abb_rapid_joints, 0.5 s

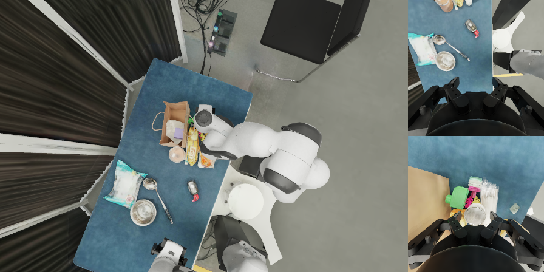R joints -4 8 -3 -151 0 159 19, 423 -302 65, -1 -1 -100, -94 -34 1, 75. L joints 0 -40 -1 -153 0 113 46, 332 245 309, -1 1 -100, -100 3 1, 85. Camera 362 -160 1422, 3 -7 -100, -91 -40 0
T_ROB_R: MoveAbsJ [-3.5,7.6,-3.3,-151.2,-0.3,158.5,18.9], vmax, fine, tool0;
T_ROB_R: g_MoveTo 75.0;
T_ROB_L: MoveAbsJ [0.2,-39.7,-1.0,-153.3,-0.4,113.0,46.0], vmax, fine, tool0;
T_ROB_L: g_MoveTo 85.0;

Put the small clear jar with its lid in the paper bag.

T_ROB_R: MoveAbsJ [-3.7,9.1,-2.8,-151.0,1.0,160.1,18.4], vmax, fine, tool0;
T_ROB_R: g_MoveTo 34.9;
